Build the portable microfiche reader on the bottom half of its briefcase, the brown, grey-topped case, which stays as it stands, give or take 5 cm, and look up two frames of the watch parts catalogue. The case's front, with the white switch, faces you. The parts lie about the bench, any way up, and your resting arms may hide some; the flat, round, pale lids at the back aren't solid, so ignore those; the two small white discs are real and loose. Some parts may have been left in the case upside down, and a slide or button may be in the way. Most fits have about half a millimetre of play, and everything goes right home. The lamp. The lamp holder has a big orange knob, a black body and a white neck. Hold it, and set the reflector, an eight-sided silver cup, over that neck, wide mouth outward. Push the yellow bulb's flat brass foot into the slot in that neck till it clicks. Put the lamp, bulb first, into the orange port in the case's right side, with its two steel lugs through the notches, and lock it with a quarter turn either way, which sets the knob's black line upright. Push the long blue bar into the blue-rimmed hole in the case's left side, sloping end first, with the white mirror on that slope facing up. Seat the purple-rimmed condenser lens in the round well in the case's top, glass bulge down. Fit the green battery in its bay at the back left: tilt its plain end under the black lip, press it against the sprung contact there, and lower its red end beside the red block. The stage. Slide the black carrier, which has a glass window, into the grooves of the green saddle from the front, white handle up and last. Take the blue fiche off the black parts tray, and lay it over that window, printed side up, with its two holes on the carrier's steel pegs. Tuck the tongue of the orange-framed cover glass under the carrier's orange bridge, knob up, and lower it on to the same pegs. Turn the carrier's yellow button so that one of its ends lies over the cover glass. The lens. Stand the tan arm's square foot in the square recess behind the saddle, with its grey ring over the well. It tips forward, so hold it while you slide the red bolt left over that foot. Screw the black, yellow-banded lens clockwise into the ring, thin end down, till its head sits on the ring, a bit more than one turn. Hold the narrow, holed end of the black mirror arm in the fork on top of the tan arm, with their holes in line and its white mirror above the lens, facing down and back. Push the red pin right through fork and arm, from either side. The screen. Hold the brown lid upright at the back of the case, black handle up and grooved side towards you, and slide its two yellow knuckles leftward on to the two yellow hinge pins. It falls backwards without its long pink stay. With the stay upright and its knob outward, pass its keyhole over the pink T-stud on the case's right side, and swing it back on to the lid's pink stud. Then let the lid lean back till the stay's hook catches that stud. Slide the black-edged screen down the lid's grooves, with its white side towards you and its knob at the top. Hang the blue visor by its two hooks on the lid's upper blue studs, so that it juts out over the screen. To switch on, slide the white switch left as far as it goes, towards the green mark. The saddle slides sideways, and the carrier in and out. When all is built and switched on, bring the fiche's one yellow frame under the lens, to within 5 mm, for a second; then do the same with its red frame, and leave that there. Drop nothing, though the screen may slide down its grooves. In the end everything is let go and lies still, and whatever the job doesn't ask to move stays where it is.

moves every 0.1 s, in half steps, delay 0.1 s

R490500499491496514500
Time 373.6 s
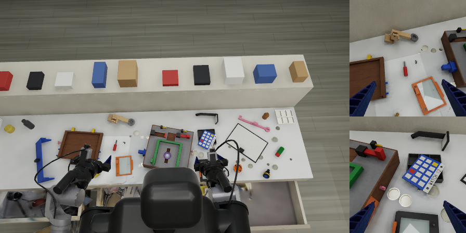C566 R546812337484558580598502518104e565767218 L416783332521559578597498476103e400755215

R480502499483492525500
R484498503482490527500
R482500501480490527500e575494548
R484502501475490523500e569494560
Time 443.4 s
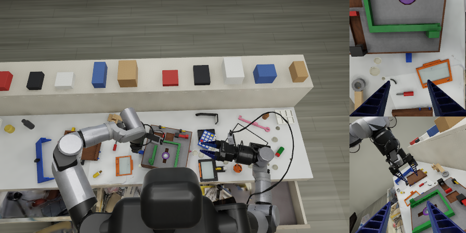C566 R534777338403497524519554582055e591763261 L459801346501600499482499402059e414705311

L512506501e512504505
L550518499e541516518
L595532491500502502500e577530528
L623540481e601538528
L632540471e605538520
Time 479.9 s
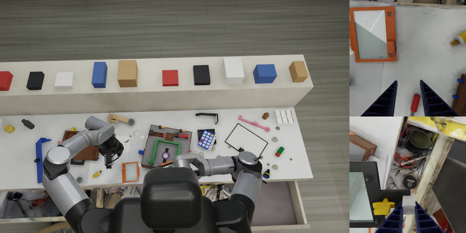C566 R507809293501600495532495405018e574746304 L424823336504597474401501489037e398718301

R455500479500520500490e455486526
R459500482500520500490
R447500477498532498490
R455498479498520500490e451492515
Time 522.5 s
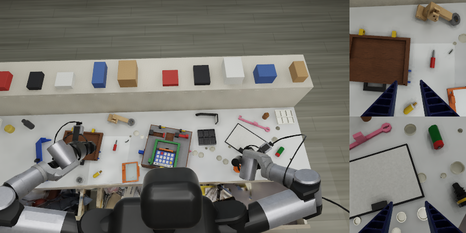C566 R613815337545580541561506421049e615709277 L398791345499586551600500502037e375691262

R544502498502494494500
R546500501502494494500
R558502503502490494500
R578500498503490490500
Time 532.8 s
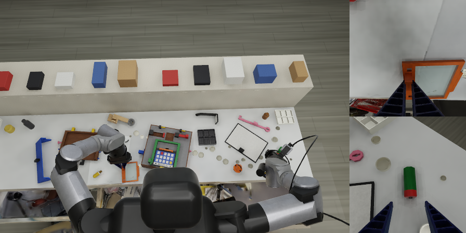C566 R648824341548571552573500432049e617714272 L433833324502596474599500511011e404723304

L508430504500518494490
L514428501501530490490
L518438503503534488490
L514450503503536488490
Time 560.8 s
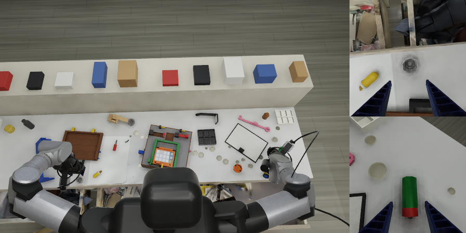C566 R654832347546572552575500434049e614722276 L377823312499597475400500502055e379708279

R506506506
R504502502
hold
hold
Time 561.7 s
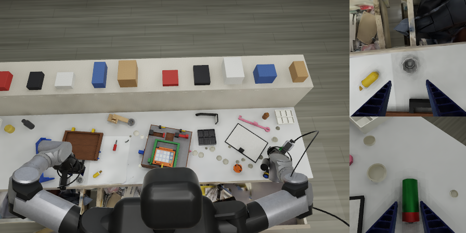C566 R654833348546572552575500434029e613723277 L377823312499597475400500502055e379708279

R500500500500500500477
R500500500500500500477
R500500500500500500477
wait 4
R498474500
R498448500
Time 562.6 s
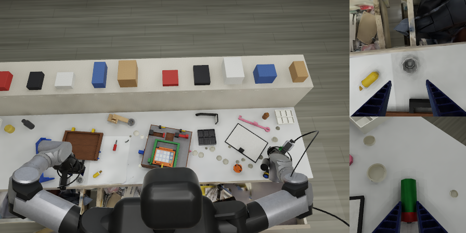C566 R654833348546572552575500434024e613723277 L377823312499597475400500502055e379708279

R476430507498490500490
R450428507496482500490
R423434512496476500490
R409438513494470500490
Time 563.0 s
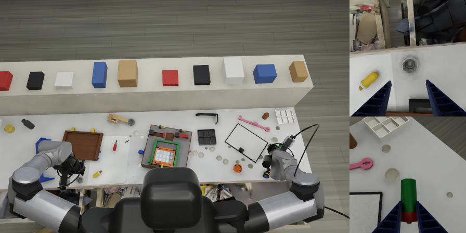C566 R648818348542573554580498441024e616710274 L377823312499597475400500502055e379708279

R399442514494468500490
R401442515494468498490
R411458513494472500490
R425470512496476500490
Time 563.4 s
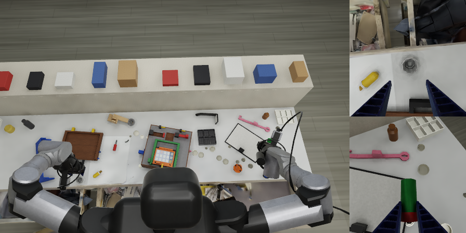C566 R628807351530575558592494461024e617700271 L377823312499597475400500502055e379708279

R433474510496478498490
R458482506498486500490
R456486508498486500490
R441486509496480498490
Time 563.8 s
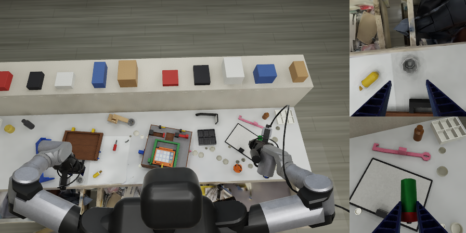C566 R617803353523577560596493473024e617697270 L377823312499597475400500502055e379708279

R425484514496476500490
R453490509498486500490
R456494508498486500490
R439496509494478498490
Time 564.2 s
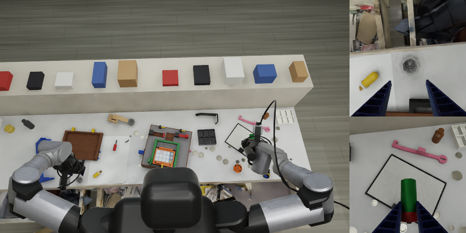C566 R606801354515578560599490487024e616697272 L377823312499597475400500502055e379708279

R423496512494474500490
R425494514496476500490e497520514
R427496512496476498490e497522516
R425498510496476500490
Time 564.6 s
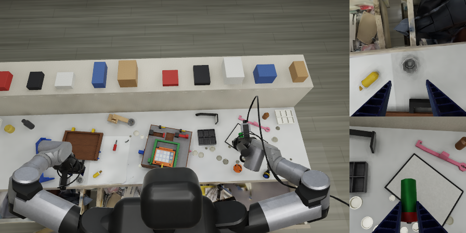C566 R591800356506581559599489506024e615699275 L377823312499597475400500502055e379708279

R427500510496476500490
R427496512496476498490
R427496512496476498490
R425496512496476500490
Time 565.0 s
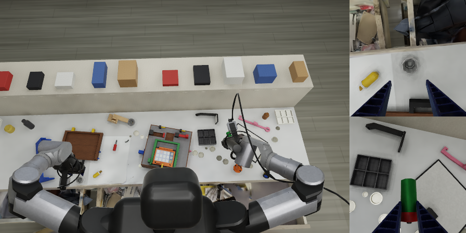C566 R576801358497583556596488524024e613703281 L377823312499597475400500502055e379708279

R427498512494476500490
R429498512496476498490
R431498512496476498490
R429498510494476498490
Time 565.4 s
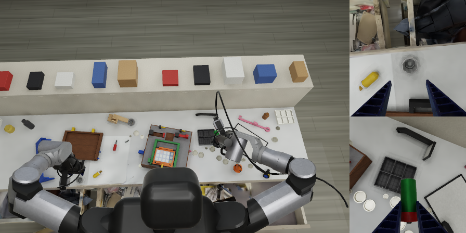C566 R560801360488585551590488542024e609706288 L377823312499597475400500502055e379708279

R431496514496478498490e476526533
R429496512496476498490e474528533
R429498510496476500490
R431498514496478500490
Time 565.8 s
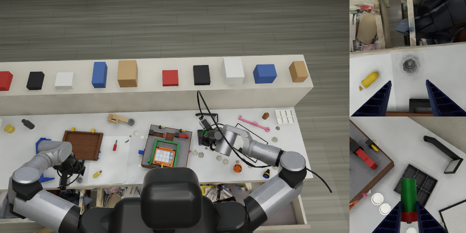C566 R545801361480588544581489558024e604710296 L377823312499597475400500502055e379708279

R431498514496478498490
R431498512496476498490
R431498512494476498490
R431500514494478498490
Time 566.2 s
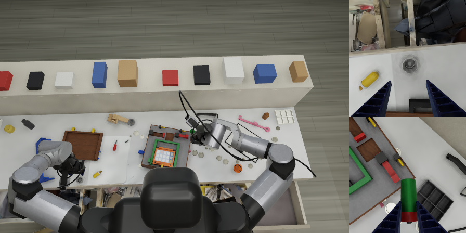C566 R532801363475589538570490570024e597713303 L377823312499597475400500502055e379708279

R431500514496478500490
R433504512496478498490e450524529
R463502510498488498490e469520516
R458502508498488502490
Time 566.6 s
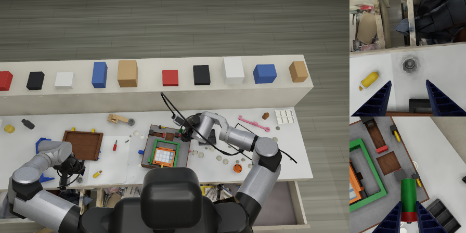C566 R516801365470591529556492583024e585717311 L377823312499597475400500502055e379708279

R445508509496480498490
R427506510494476498490
R461502510496488500490
R463504512498490500490
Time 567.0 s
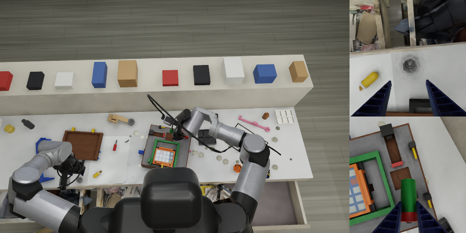C566 R505803366467592521544495590024e575719315 L377823312499597475400500502055e379708279

R445510511496482498490
R425510510494476500490
R459504512498488500490
R467508512498492498490
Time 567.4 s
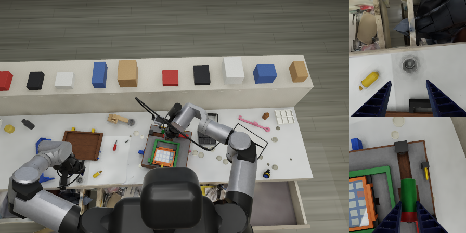C566 R494805367465593514531497595024e563722318 L377823312499597475400500502055e379708279

R459514510498486498490
R454512507496486500490
R469510508496490500490
R482506507e466514496
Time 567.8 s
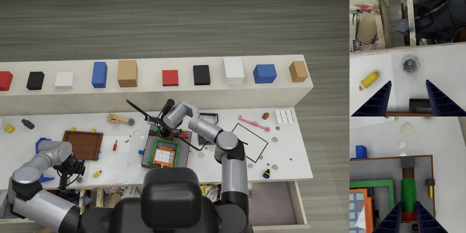C566 R486808369465593508521499598024e552724318 L377823312499597475400500502055e379708279

R492512504
R496518502
R498518502500498500490
R500516502
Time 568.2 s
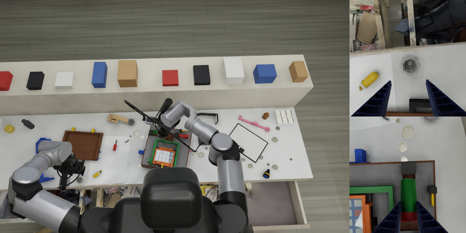C566 R483810369465593507520500598024e547726318 L377823312499597475400500502055e379708279

R500514502
R498514500
R498514500
R500512500
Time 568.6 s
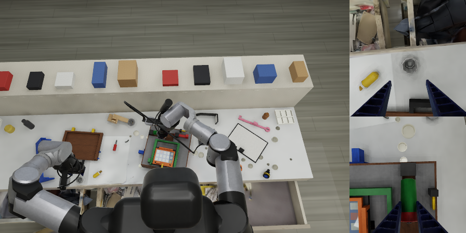C566 R483813369465593507519500598024e546728317 L377823312499597475400500502055e379708279

R502506502
hold
hold
hold
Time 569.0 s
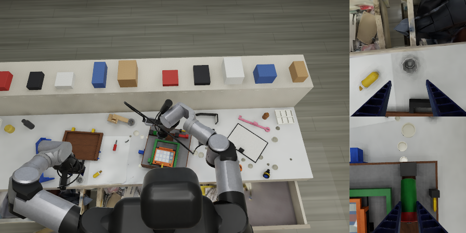C566 R483814369465593507519500598024e545728317 L377823312499597475400500502055e379708279

R500506502
R500510502500498498490
R500512500
R500512500
R498512502
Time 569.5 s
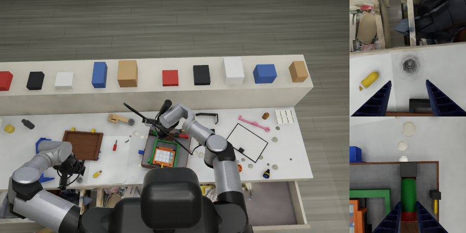C566 R483816370466594507518500598024e543729317 L377823312499597475400500502055e379708279

R498512500
R500506500
hold
hold
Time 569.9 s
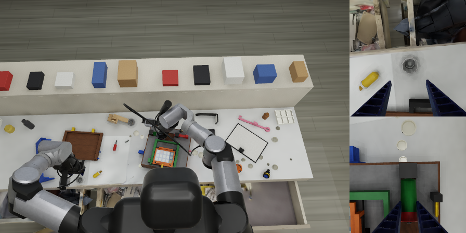C566 R482817370466594507518499598024e542730316 L377823312499597475400500502055e379708279

hold
R498502500502500502490
R494502502502500506490
R494504502502500506490
R494502502502500508490
R492500500501500510490
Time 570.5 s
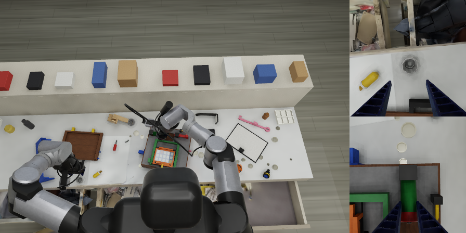C566 R482818370463593508518499598024e543731316 L377823312499597475400500502055e379708279

R488500499501500510490
R488498499501500510490
R490500497501500512490
R492500498501500516490
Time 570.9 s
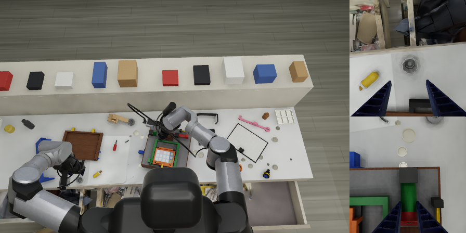C566 R480818370457590509518499598024e547733316 L377823312499597475400500502055e379708279

R494502498501500516490
R494502498503500514490
R494500500503500514490
R494500498503500516490
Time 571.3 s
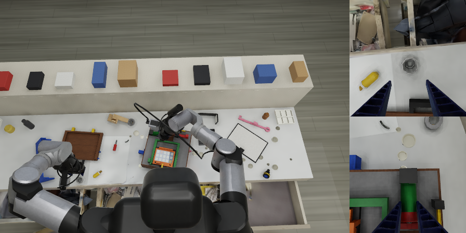C566 R480819370450586510518499598024e552735315 L377823312499597475400500502055e379708279

R494502498501500516490
R496502498501500516490
R496502498501502516490
R498502498503502514490
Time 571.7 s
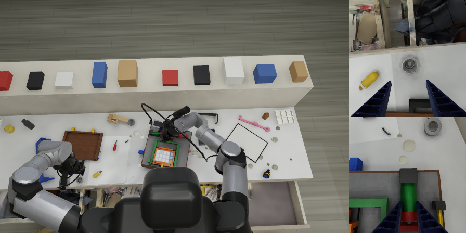C566 R480820370440579511518499598024e557739312 L377823312499597475400500502055e379708279

R500500498503500514490
R500500496501500516490
R498502498501502516490
R498500500502502508490
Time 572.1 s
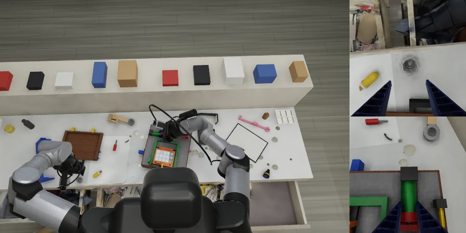C566 R481821370432572513518499598024e561743310 L377823312499597475400500502055e379708279

hold
hold
hold
hold
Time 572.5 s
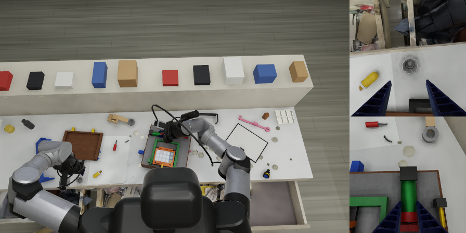C566 R481821370431571514519499598024e562744309 L377823312499597475400500502055e379708279

hold
R498500498
hold
R498502500500500500514
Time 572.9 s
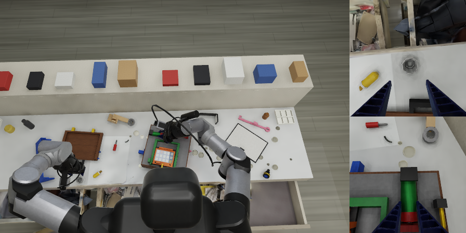C566 R480821370431571514519499598024e562744309 L377823312499597475400500502055e379708279

R500502500500500500507
hold
hold
hold
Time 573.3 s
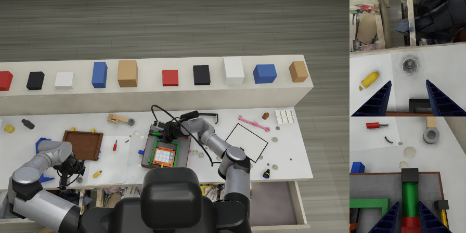C566 R480821370430571514518499598031e563744309 L377823312499597475400500502055e379708279

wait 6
R516482497
R534464494
R552452495504492494500
R558448495509486488500
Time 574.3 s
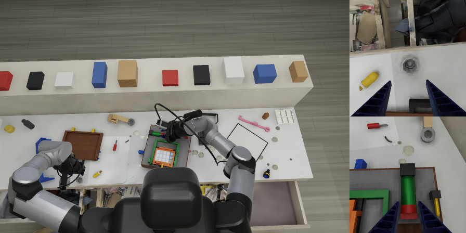C566 R486816369431571514518499598030e569741309 L377823312499597475400500502055e379708279

R562448505515482483500
R560454509517478477500
R560464507520476473500
R560466505519476475500e528470500
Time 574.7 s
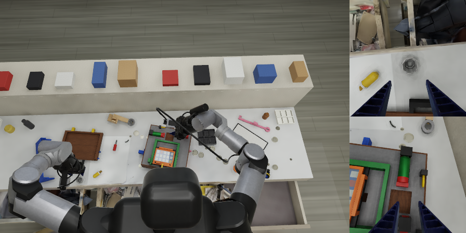C566 R499807370440579513504487599030e578733309 L377823312499597475400500502055e379708279

R562474495519476475500e530476494
R560478493519476475500
R561488483517474475522
R561492479517476475522
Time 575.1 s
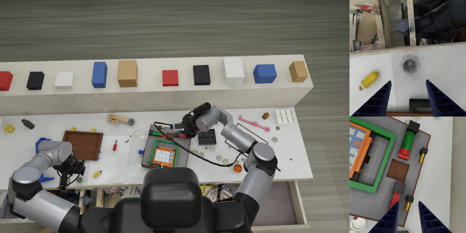C566 R513802370453587515483474595035e585727308 L377823312499597475400500502055e379708279

R564498473520476473512
R560500469519476475500
R562502465517476475500
R562502465517476475500
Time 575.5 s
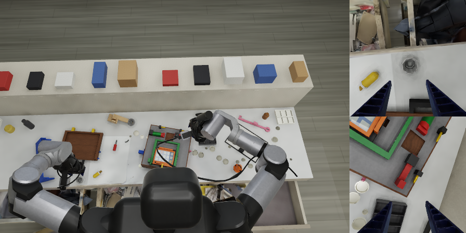C566 R526801365467592521462466586051e593721304 L377823312499597475400500502055e379708279

R533500478509486484500
R534502474509486484500
R552500471515480479500
R538502474509486484500e521468483
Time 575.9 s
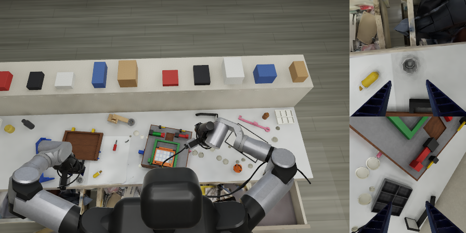C566 R537801360478594527447465577051e600717299 L377823312499597475400500502055e379708279

R534502472509486486500e519466485
R548498469517480481500
R538502472511486485500
R532502466509484484500
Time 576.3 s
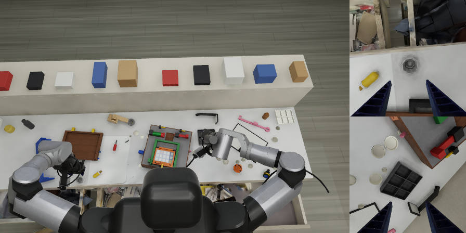C566 R546801355486593534434466567051e605711294 L377823312499597475400500502055e379708279

R550498465515480479500
R540504464509486484500e517474477
R534504464509486486500e515474479
R546500465513482481500
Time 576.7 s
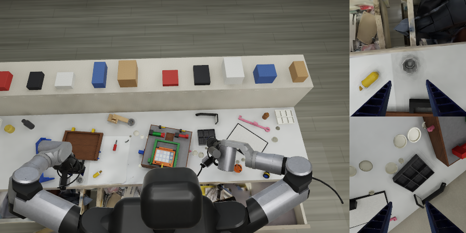C566 R555801349493591541423469556051e609708288 L377823312499597475400500502055e379708279

R538504462509486484500
R536504460509486486500
R546504457513484483500
R541508456509486484500
